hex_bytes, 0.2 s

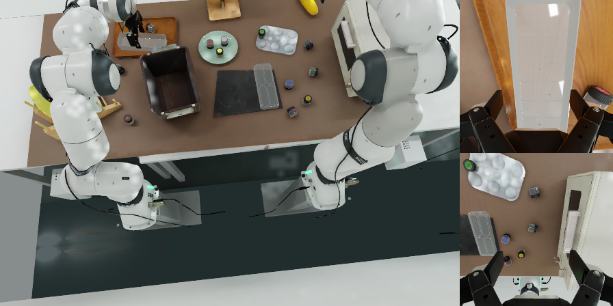R 364 768 794, 4 99 -11, 99 -2 13, 87. L -426 1037 854, 2 100 -2, 10 1 100, 87. Camera 1086, -1 96 28, 100 1 0

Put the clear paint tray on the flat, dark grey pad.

8008008008008008000058038018277F77F27FE00E
